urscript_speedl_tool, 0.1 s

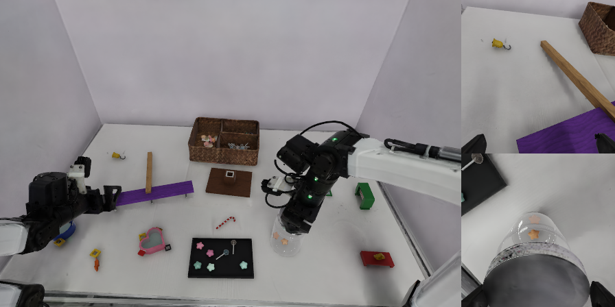R 178 554 386, -10 99 10, 52 -4 85, 85. L -358 586 490, 17 47 87, 98 -15 -11, 93. Camera 691, 1 67 75, 100 -2 0

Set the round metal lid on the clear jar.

speedl(in_tool([-0.005, -0.004, 0.028, 0.00, 0.00, 0.00]), a=5) # right
rq_move(57) # right
speedl(in_tool([0.000, 0.000, 0.000, 0.00, 0.00, 0.00]), a=5) # left
rq_move(0) # left
